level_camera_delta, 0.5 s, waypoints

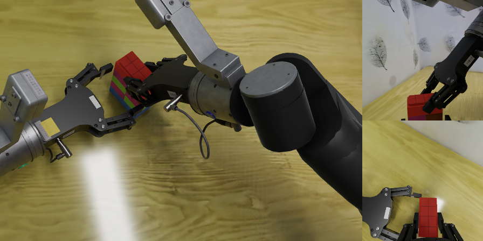R 86 613 317, -43 78 46, 73 0 68, 31. L 57 644 305, 80 9 60, 60 0 -80, 70. Camera 713, 21 90 37, 97 -23 0

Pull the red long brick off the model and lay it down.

R500500500500500500469 L509500503500496499500
